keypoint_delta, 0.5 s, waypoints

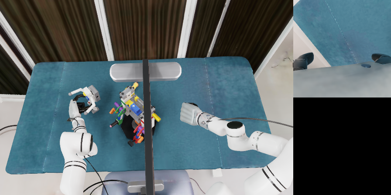R 223 981 450, 48 86 16, -82 38 42, 103, tips -15 69 143, -23 159 147, -24 69 86, -40 74 74, -55 78 62. L -308 1090 605, 62 25 74, -76 -1 65, 44, tips -12 90 127, 3 129 151, 10 72 83, 28 75 80, 45 79 71. Camera 1238, -1 87 49, 100 1 0

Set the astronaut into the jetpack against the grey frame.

R500500500504499498496502502t500500500i500499500 L565425391572472446499474498t500500500i500499500
